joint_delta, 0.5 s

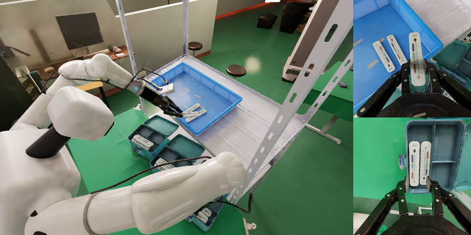R joints 150 -55 -155 34 -29 -88 -30, 416 -384 203, 1 13 -99, 98 20 4, 43. L joints -144 71 78 -78 94 70 -114, 611 -20 393, 60 -44 -67, -60 -80 -2, 31. Camera 178 -517 1047, 44 54 -72, 77 -64 0

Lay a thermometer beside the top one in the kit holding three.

R552432502459529404594501 L581460439497345524764489
